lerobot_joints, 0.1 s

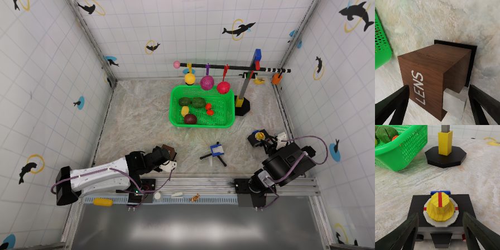R joints -61 78 24 -26 -69 -77, 224 -385 79, 84 40 -36, 41 -91 -3, 48. L joints -67 45 27 -46 -23 51, 135 158 82, 53 -22 -82, -76 31 -57, 65. Camera -177 1 945, 50 4 -87, 1 -100 -4
{"right_j1.pos": -60.6, "right_j2.pos": 77.6, "right_j3.pos": 23.6, "right_j4.pos": -26.1, "right_j5.pos": -68.8, "right_j6.pos": -77.4, "right_grip.pos": 50, "left_j1.pos": -67.3, "left_j2.pos": 45.2, "left_j3.pos": 27.4, "left_j4.pos": -45.7, "left_j5.pos": -23.1, "left_j6.pos": 51.3, "left_grip.pos": 68}

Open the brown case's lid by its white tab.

{"right_j1.pos": -60.5, "right_j2.pos": 77.1, "right_j3.pos": 23.4, "right_j4.pos": -25.1, "right_j5.pos": -68.6, "right_j6.pos": -77.3, "right_grip.pos": 50, "left_j1.pos": -67.3, "left_j2.pos": 45.2, "left_j3.pos": 27.4, "left_j4.pos": -45.7, "left_j5.pos": -23.1, "left_j6.pos": 51.3, "left_grip.pos": 67}
